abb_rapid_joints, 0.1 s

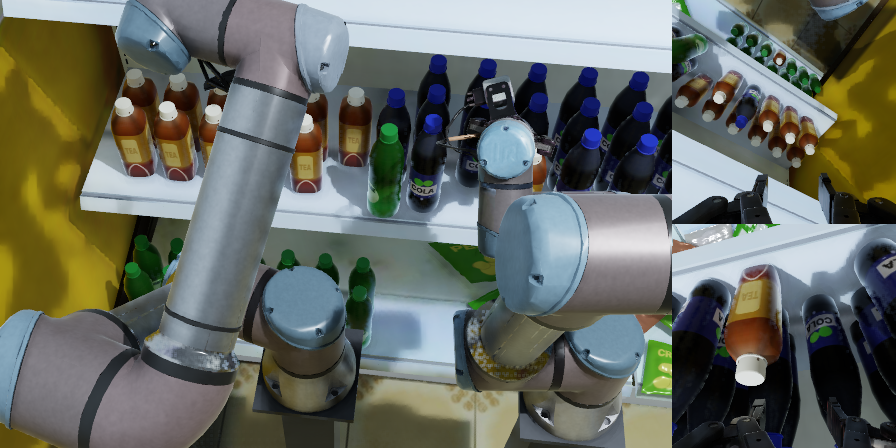R joints 97 -104 153 -185 -103 16, 397 -93 708, 72 -16 -67, 23 97 3, 55. L joints 75 -135 98 -72 -69 -45, 240 384 1036, 40 27 -88, -56 83 0, 45. Camera -579 100 1792, 57 6 -82, 11 -99 0
T_ROB_R: MoveAbsJ [96.7,-103.9,153.5,-185.2,-103.3,15.6], vmax, fine, tool0;
T_ROB_R: g_MoveTo 54.6;
T_ROB_L: MoveAbsJ [75.1,-135.4,98.3,-72.1,-68.6,-45.1], vmax, fine, tool0;
T_ROB_L: g_MoveTo 45.4;

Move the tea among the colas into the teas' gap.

T_ROB_R: MoveAbsJ [97.5,-108.6,154.3,-174.6,-110.9,24.8], vmax, fine, tool0;
T_ROB_R: g_MoveTo 54.3;
T_ROB_L: g_MoveTo 45.6;
